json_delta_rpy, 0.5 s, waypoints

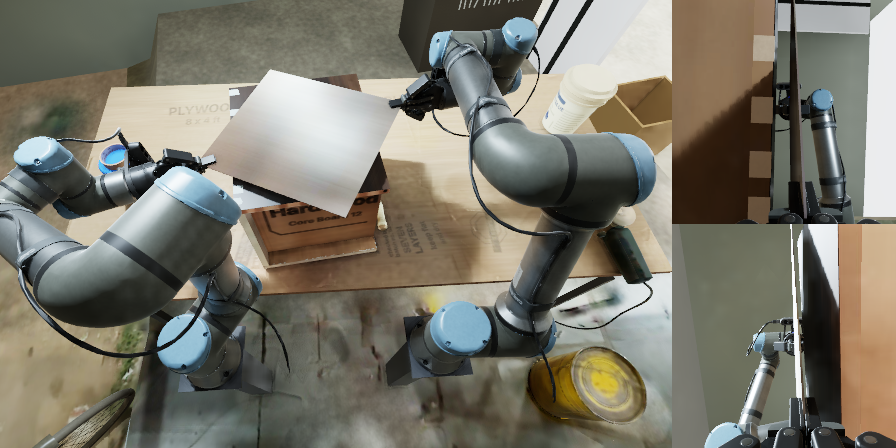R 506 -197 389, -20 98 -4, -3 -5 -100, 3. L 367 240 372, 31 -95 3, 3 4 100, 3. Camera -162 -15 1014, 48 -3 -88, -6 -100 0

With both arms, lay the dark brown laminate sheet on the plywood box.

{"right": {"position": {"x": 5.0, "y": 6.6, "z": -10.3}, "rotation": {"roll": 0.2, "pitch": 0.4, "yaw": 0.7}, "grip": 0.01}, "left": {"position": {"x": -1.0, "y": 5.0, "z": -7.0}, "rotation": {"roll": -0.1, "pitch": 0.3, "yaw": 0.5}, "grip": 0.00}}
